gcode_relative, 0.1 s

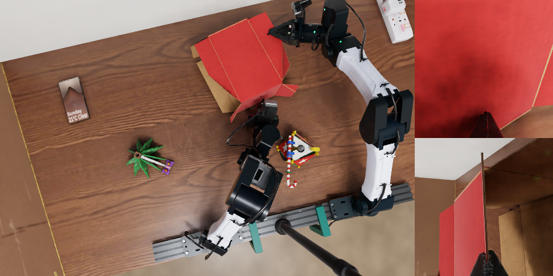R 603 -84 163, 42 86 -30, 8 -36 -93, 3. L 409 -26 39, 88 -34 -33, -36 -93 0, 0. Camera 209 220 1043, 12 -3 -99, -23 -97 0

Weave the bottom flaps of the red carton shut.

T1 G91 G1 X-0.7 Y0.3 Z0.0 A0.0 B-0.1 C0.3 S0.0
T2 G91 G1 X-12.8 Y8.6 Z3.1 A0.7 B0.6 C0.3 S0.0
